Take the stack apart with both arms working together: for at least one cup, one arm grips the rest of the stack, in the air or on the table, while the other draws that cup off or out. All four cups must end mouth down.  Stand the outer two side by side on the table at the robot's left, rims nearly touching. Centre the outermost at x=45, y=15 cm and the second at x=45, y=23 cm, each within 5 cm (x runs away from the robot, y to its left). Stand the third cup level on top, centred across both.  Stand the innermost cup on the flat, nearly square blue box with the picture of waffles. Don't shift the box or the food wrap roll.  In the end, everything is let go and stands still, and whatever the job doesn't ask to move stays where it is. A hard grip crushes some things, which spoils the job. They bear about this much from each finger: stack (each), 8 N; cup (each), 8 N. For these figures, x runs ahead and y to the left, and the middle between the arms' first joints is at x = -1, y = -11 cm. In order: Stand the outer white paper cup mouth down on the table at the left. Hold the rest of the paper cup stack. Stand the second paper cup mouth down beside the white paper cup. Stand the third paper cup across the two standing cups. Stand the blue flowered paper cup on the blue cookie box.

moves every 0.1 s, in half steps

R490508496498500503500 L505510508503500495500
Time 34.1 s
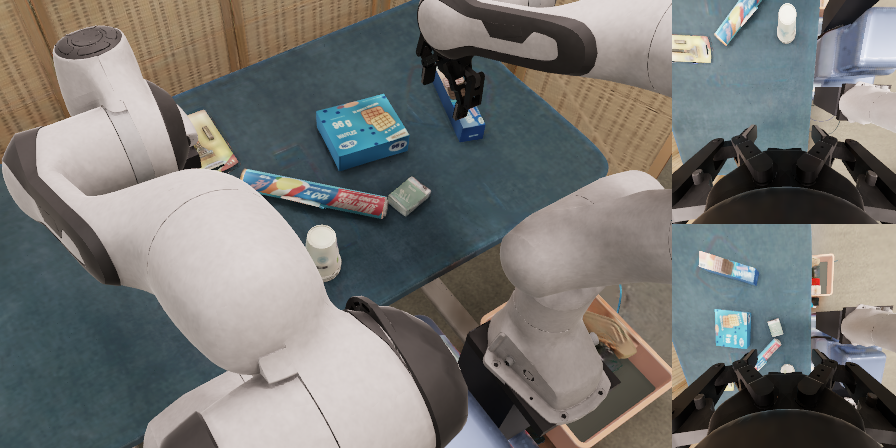C555 R547700452499600500549501413085e607617350 L438703386499600498553499415085e499617287

R480516494496500507500 L508520517505502492500
R458534483492502516500 L521542527510502480500
R442550473488502523500 L532564536514504474500
R425574458484502530500 L545588540519506462500
R415588447480504535500 L556604542522508457500
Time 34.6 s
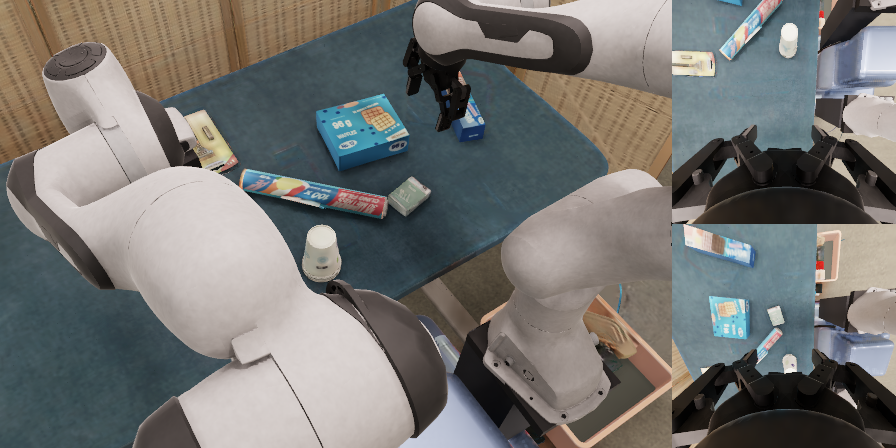C555 R538706449488599496547502412085e608616352 L442710392511599506552499415085e495615289

R407598437477504540500 L563612542523508456500
R403604432477504544500 L563614542524508454500
R403604429477504544500 L564612540524508454500
R405606429477504544500 L563612542523508456500
R404606430478504543500 L562612541523508456500
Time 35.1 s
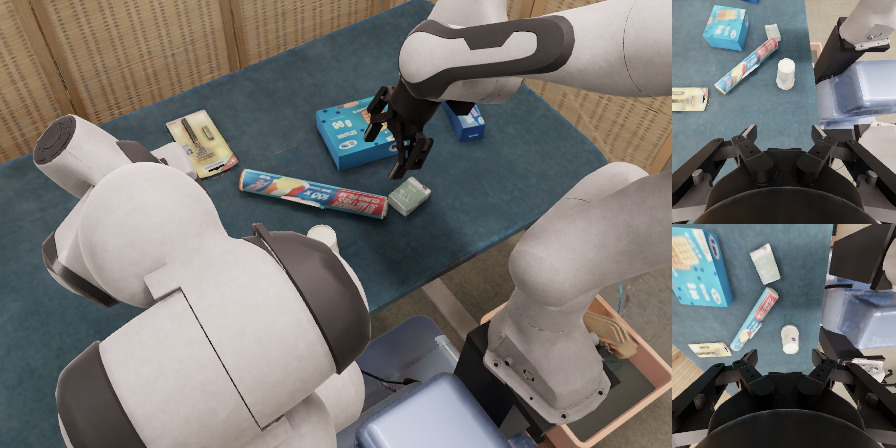C555 R519723436460590483543502410085e609614364 L454728399541589520548498412085e482611300

R407608434476504542500 L559612542522508457500
R409612438477504540500 L555614540521508459500
R413616443479504537500 L552616542522508462500
R429612455489502521500 L550614545522508462500
R440604464497500508500e342490575 L552612549521510459500
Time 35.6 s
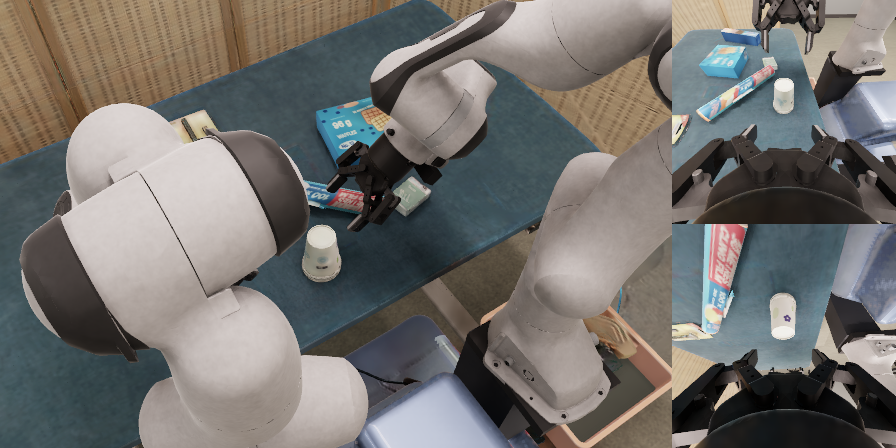C555 R503739422437572472540499408085e599610384 L467745406565570531544499410085e471610325

R459576486 L556610550520510461500
R473548502 L561610550521510463500
R485526509 L567602544515508476500
R489510510 L574590537509506486500
R492506505 L554562527504504493500
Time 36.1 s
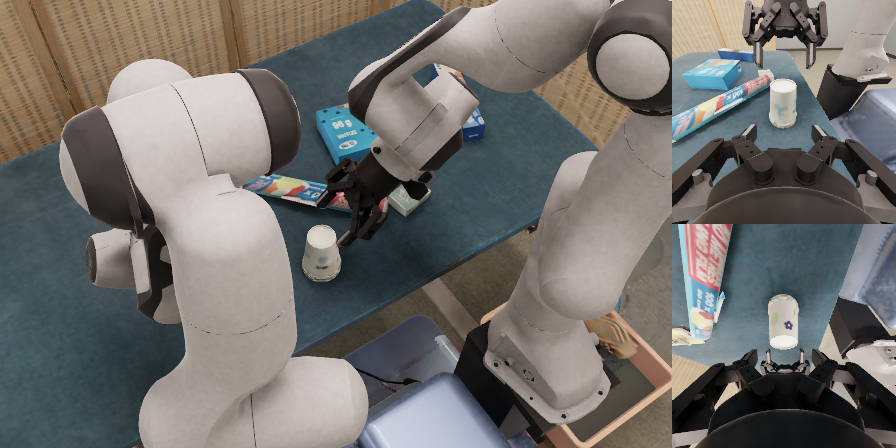C555 R499746421438573472540499409085e586609389 L480762412577554534541499409085e468619355

R494506501 L533532519
R498506499 L510512514
R498508499 L500502512
R500506500 L499498509506498499500
L500500504
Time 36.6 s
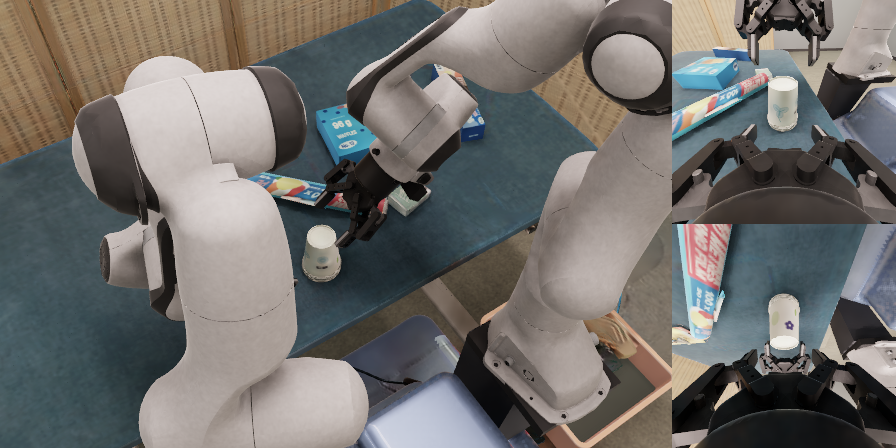C555 R499747421438573472541500409085e585609389 L482764414578553533540499408085e469622359

hold
hold
hold
hold
hold
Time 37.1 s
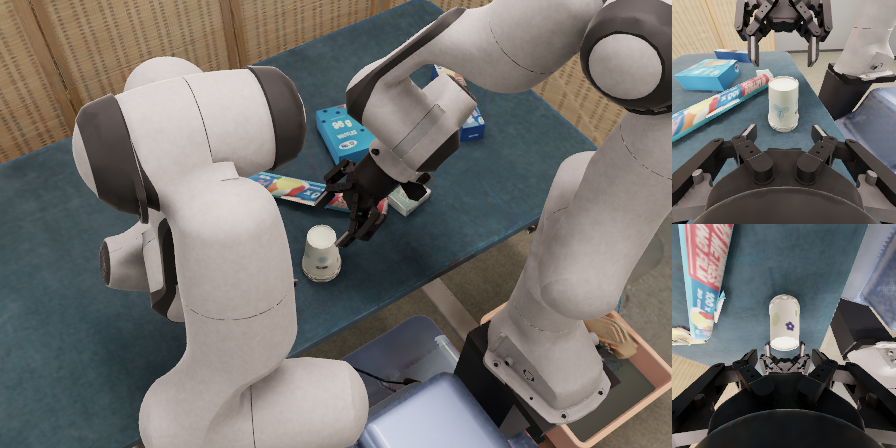C555 R499747421438574473541500409085e584609389 L482765414578552534540500408085e469622360

hold
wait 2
R496504500 L507504507
R489510498 L514508511
R482520498 L528518520
R477530495 L542526527
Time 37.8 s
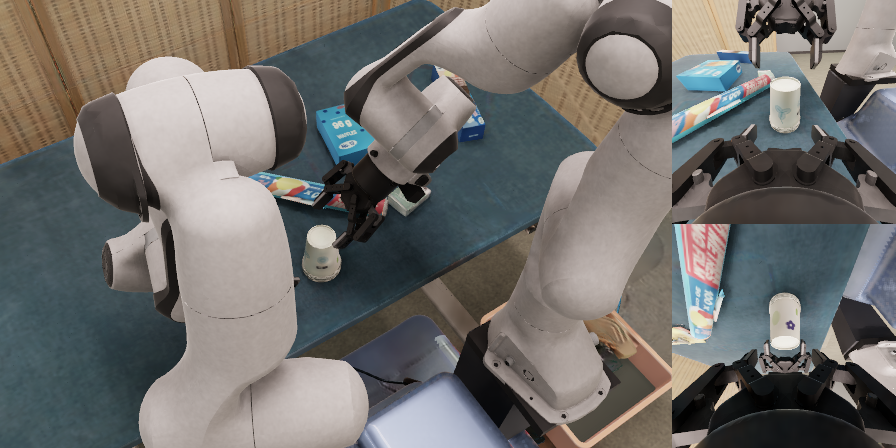C555 R498748421437573473540501408085e582610390 L484765415578552536541501409085e469623361

R469542493 L556538531
R464550489498500499500 L565546532497506501500
R462552486 L562548525496506502500
R463550484 L553548521497506505500
R467542484 L540542516497504505500
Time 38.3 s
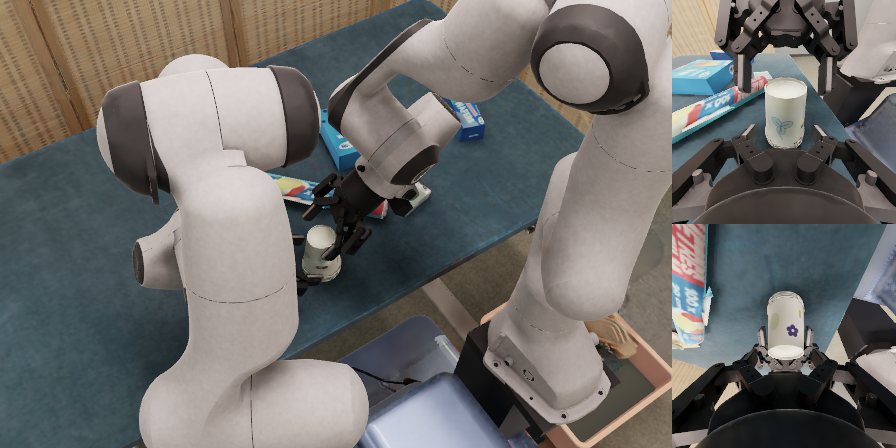C555 R493755419438574475539501408085e571611391 L494771420579550535540500408085e472627367

R472534487 L530534512497502505500
R479526489497498501484 L521526508499502506500
R480518490496498502484 L516520508499502506500
R486512491496498502488 L511516505497502508500
R488506493 L510512504496502507500
